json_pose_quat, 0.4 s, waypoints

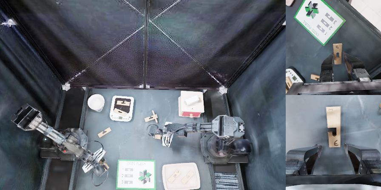R 53 -154 29, -1 -2 -100, 98 -17 -1, 49. L -124 238 77, -21 -38 -90, -72 68 -12, 28. Camera -222 7 1257, 43 0 -90, 2 -100 1
{"right": {"position": [0.053, -0.154, 0.029], "rotation": [0.003, 0.766, 0.642, -0.009], "gripper": 0.049}, "left": {"position": [-0.124, 0.238, 0.077], "rotation": [0.172, 0.374, -0.901, 0.138], "gripper": 0.028}}

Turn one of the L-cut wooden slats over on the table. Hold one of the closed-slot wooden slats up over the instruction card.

{"right": {"position": [0.054, -0.150, 0.032], "rotation": [0.002, 0.767, 0.641, -0.006], "gripper": 0.050}, "left": {"gripper": 0.000}}
